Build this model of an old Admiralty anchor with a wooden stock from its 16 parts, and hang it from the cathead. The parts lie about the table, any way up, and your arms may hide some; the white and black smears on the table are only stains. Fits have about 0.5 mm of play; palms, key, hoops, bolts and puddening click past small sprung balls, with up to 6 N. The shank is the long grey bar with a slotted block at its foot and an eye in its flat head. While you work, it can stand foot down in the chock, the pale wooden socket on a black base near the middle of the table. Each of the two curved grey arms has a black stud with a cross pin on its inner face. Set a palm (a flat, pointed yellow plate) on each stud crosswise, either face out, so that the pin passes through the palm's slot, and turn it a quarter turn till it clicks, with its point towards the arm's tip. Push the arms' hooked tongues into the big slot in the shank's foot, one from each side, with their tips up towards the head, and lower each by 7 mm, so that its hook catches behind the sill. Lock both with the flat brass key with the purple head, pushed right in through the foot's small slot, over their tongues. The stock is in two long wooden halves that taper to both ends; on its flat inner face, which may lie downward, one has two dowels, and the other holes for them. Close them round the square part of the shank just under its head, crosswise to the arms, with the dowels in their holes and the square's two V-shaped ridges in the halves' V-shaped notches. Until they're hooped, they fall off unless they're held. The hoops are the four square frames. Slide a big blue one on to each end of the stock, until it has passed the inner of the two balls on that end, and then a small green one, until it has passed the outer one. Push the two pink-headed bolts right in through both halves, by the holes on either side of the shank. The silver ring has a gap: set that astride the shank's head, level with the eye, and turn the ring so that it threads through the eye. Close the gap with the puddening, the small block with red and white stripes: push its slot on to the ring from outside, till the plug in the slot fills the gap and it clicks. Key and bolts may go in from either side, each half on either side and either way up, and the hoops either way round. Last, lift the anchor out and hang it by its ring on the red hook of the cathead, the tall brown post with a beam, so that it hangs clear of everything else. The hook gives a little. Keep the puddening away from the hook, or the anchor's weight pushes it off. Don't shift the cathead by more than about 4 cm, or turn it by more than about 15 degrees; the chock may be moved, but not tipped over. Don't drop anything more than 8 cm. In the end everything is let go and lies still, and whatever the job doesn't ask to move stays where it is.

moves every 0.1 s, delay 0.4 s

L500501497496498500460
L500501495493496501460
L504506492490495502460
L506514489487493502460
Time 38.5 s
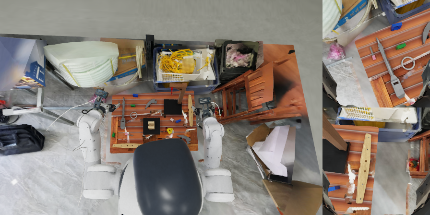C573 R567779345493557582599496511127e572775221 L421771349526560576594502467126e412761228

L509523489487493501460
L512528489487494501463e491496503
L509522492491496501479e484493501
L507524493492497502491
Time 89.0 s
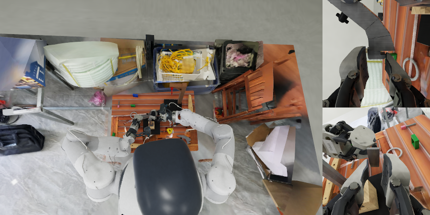C573 R480801331401508508511534594015e585742285 L464807331535530589503594467023e392728275

hold
hold
hold
hold
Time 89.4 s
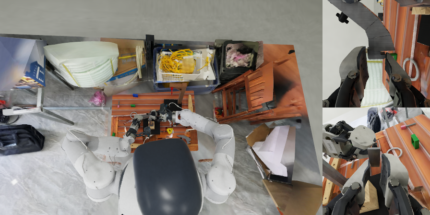C573 R480801330401508509511533594013e585742285 L464807331535529589503594467023e392728275

L499501500500500500515
L499501500500500500515
L499501499500500500512
L500500499
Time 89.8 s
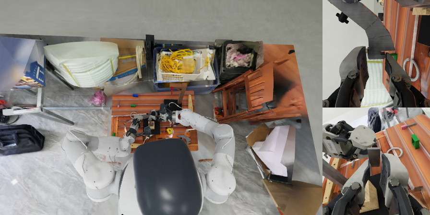C573 R480801331401508508510533594013e585742285 L464807332535529589504594467023e392728275

hold
hold
hold
hold
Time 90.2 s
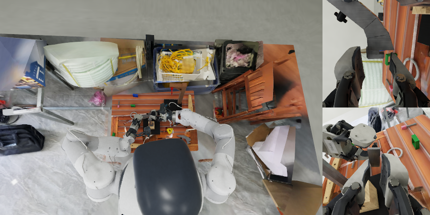C573 R480800331401508508510533594013e585742285 L464807332535529589504595467037e392728274

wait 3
L495495489500501501527
L489491478499501501527
L478485479493503505517
L472478485488506510500e461453472
L479472490487507511500e465452469
L489473488488507510500
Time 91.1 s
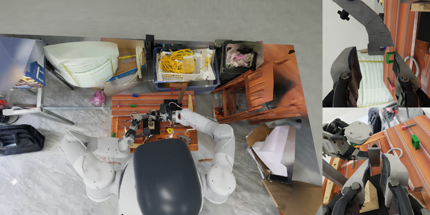C573 R480800331401508508510533594013e585742285 L463806329535529589503595468053e389726273

L506476486488508509500
L513481483488507510500
L525484482489507509500
L530488483489507509500
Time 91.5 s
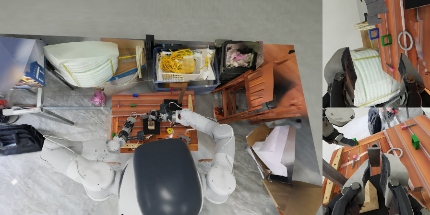C573 R480800331401508508510533594013e585742285 L454799321537550578485586452063e377712264

L525490489493506505500
L526493491495505504500
L528499487492505507500
L535497486492507507500
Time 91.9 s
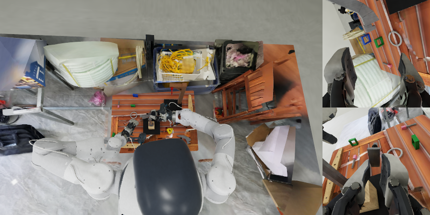C573 R480800331401508508510533594013e585742285 L459794313534569563467572439063e375704262

L535498488493506506500e524516530
L536501487493506505500e527519529
L536504486492505505500
L522502493496503504500
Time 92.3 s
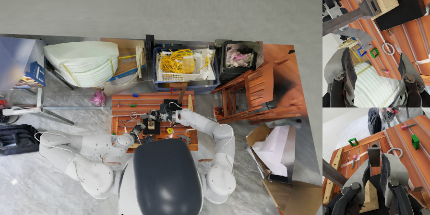C573 R480800331401508508510533594013e585742285 L469794306531580552456560434063e380706271

L523503494497503504500
L527509490494504506500
L535508488493505505500
L522505494496503503500
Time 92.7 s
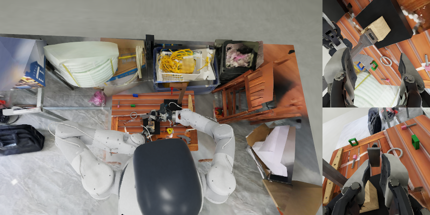C573 R480800331401508508510533594013e585742285 L482794300527587541446549431063e392712283

L522507495496503503500
L526512491494503506500
L534512489493504506500
L522507494496503503500
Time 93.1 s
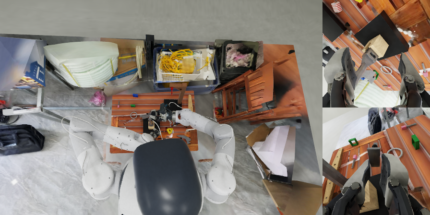C573 R480800331401508508510533594013e585742285 L492797296523592532439539431063e405717291

L521509496496502503500
L525515492494503506500
L531517490493504506500e546504508
L520511495496502503500e530497507
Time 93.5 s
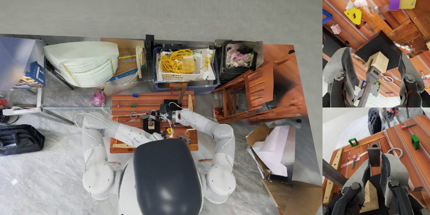C573 R480800331401508508510533594013e585742285 L501801291517596524434529431063e417721296

L518512497497503504500
L520516494495503505500
L522516493494503505500
L517514495495502504500
